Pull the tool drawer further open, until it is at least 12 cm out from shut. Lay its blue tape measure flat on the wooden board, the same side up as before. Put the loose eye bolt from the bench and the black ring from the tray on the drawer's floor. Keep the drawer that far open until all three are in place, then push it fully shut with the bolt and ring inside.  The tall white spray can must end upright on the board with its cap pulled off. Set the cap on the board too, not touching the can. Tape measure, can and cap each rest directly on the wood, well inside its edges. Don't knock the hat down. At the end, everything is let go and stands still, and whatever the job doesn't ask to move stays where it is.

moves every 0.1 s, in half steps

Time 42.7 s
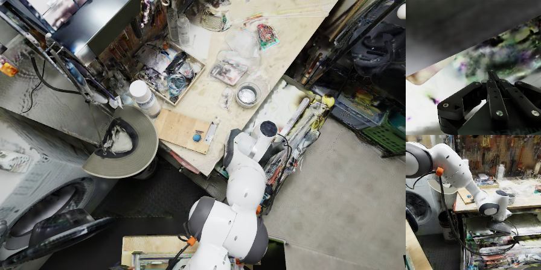C577 R565799305500600499413500450004e518663224

R507494506
R501494502
R498494500
R498494500
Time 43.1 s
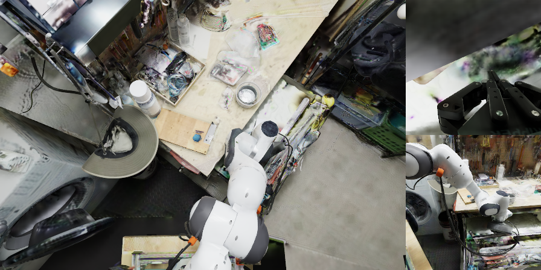C577 R566799306500600500413500450004e518663224

R496494499
R499494498
R499496498
R499496498
R499496498
R499496498
R499496498
R499476498498500500540
R499456498498500500540
R499408496498500500540
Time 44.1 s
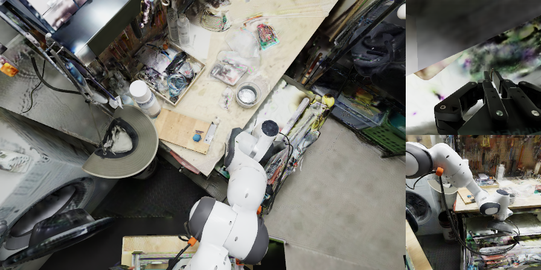C577 R566797308500600501413501450018e518661223

R496366491496500501540
R492330484496500501540
R490312475493500502540
R489308469493500502540
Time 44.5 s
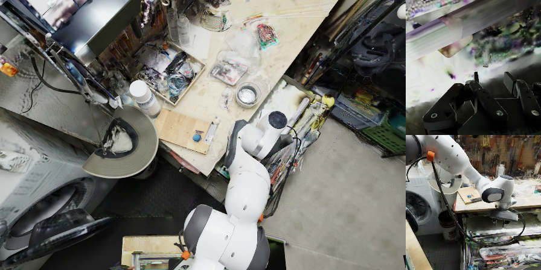C577 R567773310500600502414502450053e515651218

R488312464494500501540
R481320467494500501531
R475326467494500501523
R449334473497498503514
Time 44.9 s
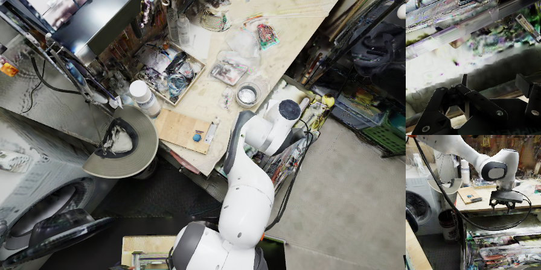C577 R565745310500600503414501449086e510638209

R424342482502496509506
R385362489511492515500
R357382494516490520500
R337400491519486523500
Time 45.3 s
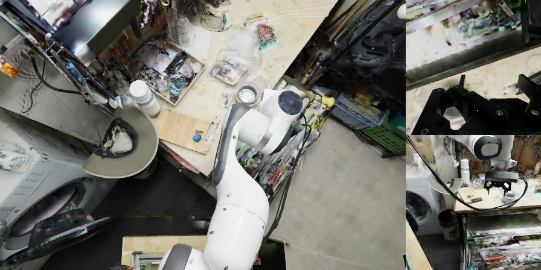C577 R549722313492599511416500445089e503629200

R330412488519486523500
R329416485521486522500
R330418488521486522500
R333418492524486520500
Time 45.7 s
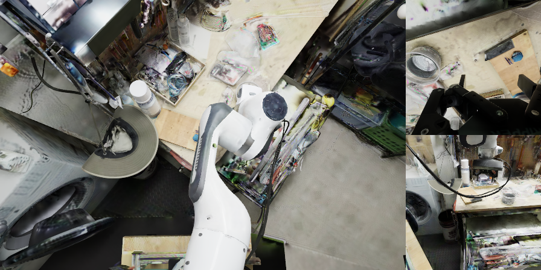C577 R522708315478595521422495438089e495622190

R336418497524488518500
R337420500525488516500
R339420502525490516500
R339422508525490516500
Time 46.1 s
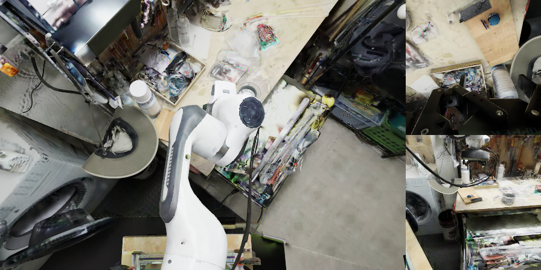C577 R495694317465588531427495432089e488618182

R340426513525490516500
R342436525526490519500
R343444536526488519500
R366464544524490518500
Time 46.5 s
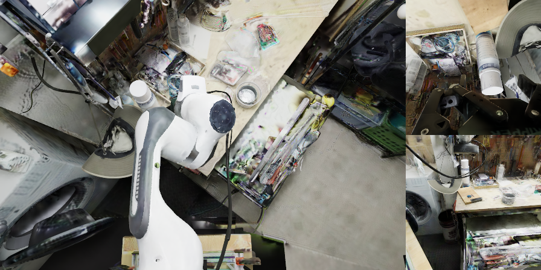C577 R469682322453579540433497426089e483617178

R385478548522490518500
R424494543518494512500
R451504542512496509500
R478508532507498506500
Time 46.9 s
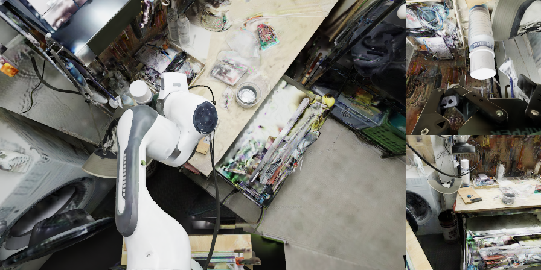C577 R455680326447572544436499423089e482617179

R492506525
R497502520
R500500518
R500500516
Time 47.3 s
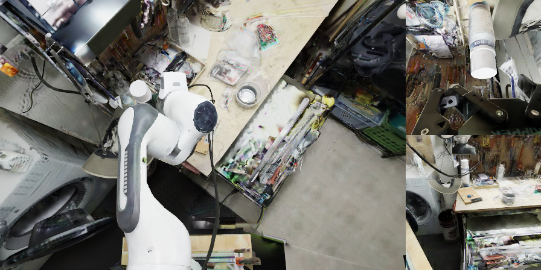C577 R455680327446571545436500423089e482618180

R499502514
R498502510
R499502506
hold
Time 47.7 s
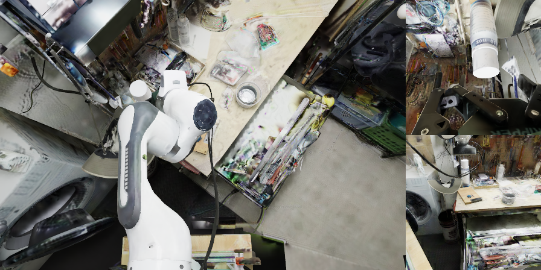C577 R455680329445571545436500423089e483618182

hold
hold
hold
hold
